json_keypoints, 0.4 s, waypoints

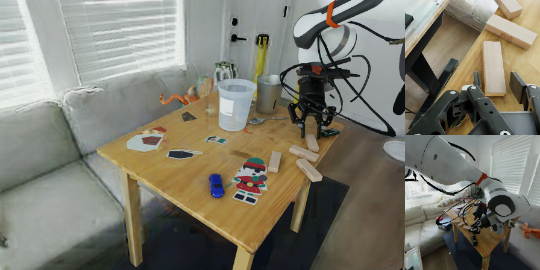R 427 -128 19, -31 68 -67, 91 42 1, 43. Camera 323 605 420, 48 -71 -52, -83 -56 0
{"arm": {"points": [463.9, -209.1, 99.5, 398.3, -141.2, 19.0, 455.5, -114.7, 19.4]}}

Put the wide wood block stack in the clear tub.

{"arm": {"points": [465.0, -208.1, 99.7, 418.4, -131.5, 19.4, 436.5, -123.0, 19.4]}}
